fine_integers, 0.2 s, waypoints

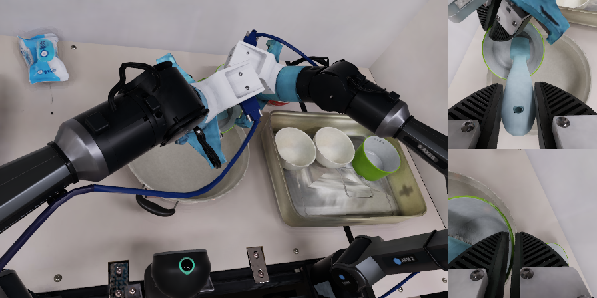R 352 -61 216, 59 40 -70, 80 -40 45, 6. L 237 18 266, 51 -42 -75, -84 -43 -34, 30. Camera -107 193 734, 48 -35 -80, -18 -94 30
35195,-6110,21639,23076,16957,12026,567,23682,1767,26596,23666,-16479,10950,3047

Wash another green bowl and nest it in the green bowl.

35222,-6130,21660,23050,16967,12062,0,24605,1611,27141,23601,-16718,11583,0
